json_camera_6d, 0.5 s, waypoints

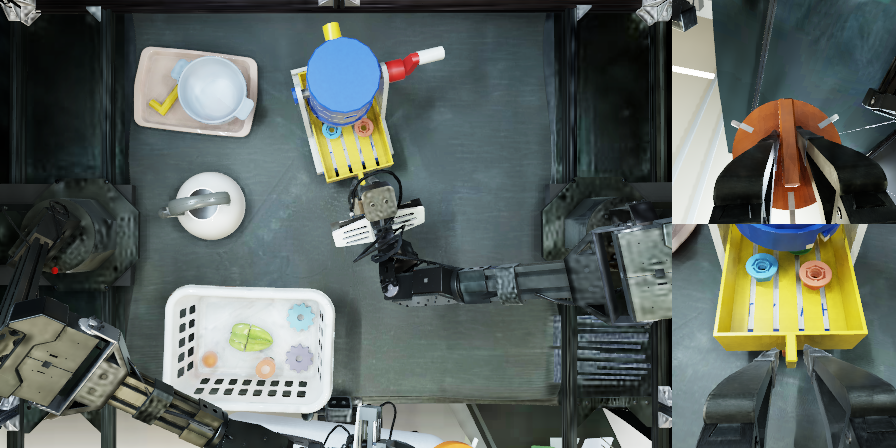R 47 -72 806, -22 -78 58, 96 -27 1, 18. L 127 308 552, 96 -3 -28, 5 -96 27, 12. Camera 870, 1 -1 -100
{"right": {"position": [0.047, -0.072, 0.806], "rotation": [-0.145, -0.563, -0.813, 0.964, -0.266, 0.013], "gripper": 0.018}, "left": {"position": [0.127, 0.308, 0.552], "rotation": [0.278, 0.276, 0.920, 0.053, -0.961, 0.272], "gripper": 0.012}}

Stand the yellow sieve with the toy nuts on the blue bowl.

{"right": {"position": [0.053, -0.051, 0.807], "rotation": [-0.141, -0.563, -0.814, 0.965, -0.263, 0.015], "gripper": 0.000}, "left": {"position": [0.127, 0.308, 0.552], "rotation": [0.277, 0.276, 0.920, 0.053, -0.961, 0.272], "gripper": 0.000}}
